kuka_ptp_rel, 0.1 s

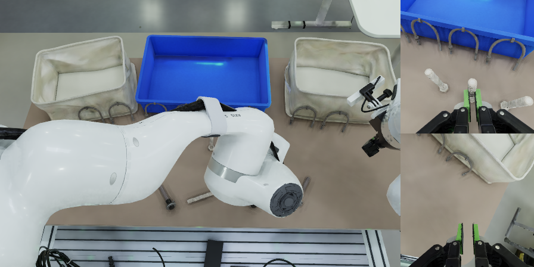R joints 29 -53 -16 -160 -40 119 3, 367 -409 190, 39 -23 -89, 47 -78 41, 16. L joints -38 18 -26 -115 67 119 -121, 414 -73 69, 72 20 -67, 27 -96 0, 10. Camera -1 0 853, 49 3 -87, 2 -100 -2

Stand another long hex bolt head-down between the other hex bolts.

R: GRIP(17.0)
L: PTP_REL {A1 -0.19, A2 0.23, A3 0.04, A4 0.14, A5 0.09, A6 -0.29, A7 0.01}
L: GRIP(0.0)
